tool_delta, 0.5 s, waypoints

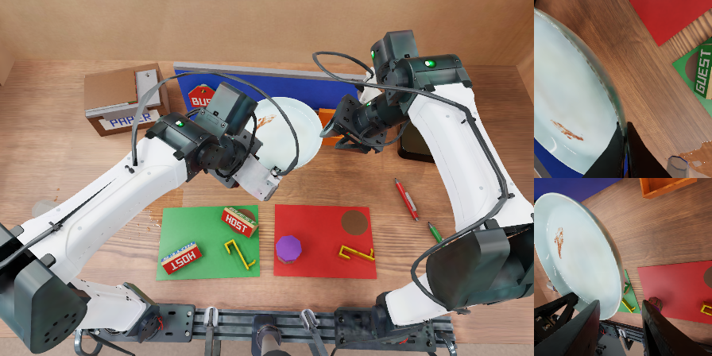R 133 555 368, -45 88 17, 82 48 -31, 37. L -30 604 340, 32 87 37, -57 49 -66, 4. Camera 799, 1 89 45, 100 -1 0

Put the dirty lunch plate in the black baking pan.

R502500511497506498499 L500499500500500499496
